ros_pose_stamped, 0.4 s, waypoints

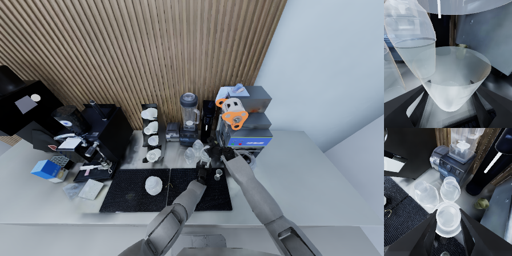R 639 -50 227, 61 49 -62, 63 -78 0, 44. L 632 -47 37, 95 -27 -18, -27 -96 1, 78. Base. Camera 158 61 957, 69 0 -73, 0 -100 0
right_pose: {position: {x: 0.6388, y: -0.0496, z: 0.2269}, orientation: {x: -0.849, y: -0.298, z: -0.412, w: 0.145}}
right_gripper: {position: 0.0437}
left_pose: {position: {x: 0.6322, y: -0.0466, z: 0.0375}, orientation: {x: 0.760, y: -0.102, z: 0.636, w: 0.090}}
left_gripper: {position: 0.0784}
base: {forward: 0.0000, left: 0.0000, turn_left: 0.000}

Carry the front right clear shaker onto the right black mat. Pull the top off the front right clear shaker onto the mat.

right_pose: {position: {x: 0.6363, y: -0.0460, z: 0.2597}, orientation: {x: -0.846, y: -0.299, z: -0.417, w: 0.146}}
right_gripper: {position: 0.0371}
left_pose: {position: {x: 0.6099, y: -0.0406, z: 0.0694}, orientation: {x: 0.756, y: -0.096, z: 0.641, w: 0.092}}
left_gripper: {position: 0.0709}
